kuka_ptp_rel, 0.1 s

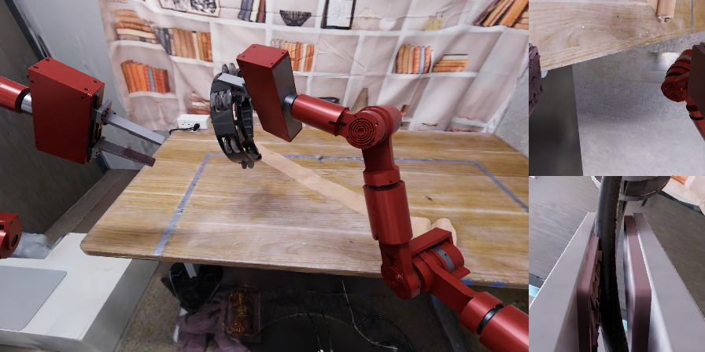R joints 161 -110 -101 -76 28 59 56, 606 77 366, 69 72 2, 30 -26 -92, 6. L joints -152 -67 106 -103 -94 100 -63, 478 212 279, 8 -84 -53, -10 -54 84, 56. Torso joints 589. Base. Head 0 39. Camera 109 0 512, 78 0 -63, -1 -100 0

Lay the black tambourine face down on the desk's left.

R: GRIP(0.0)
L: GRIP(56.1)
SET_base({forward 2.9, left 3.9, turn_left 0.40})
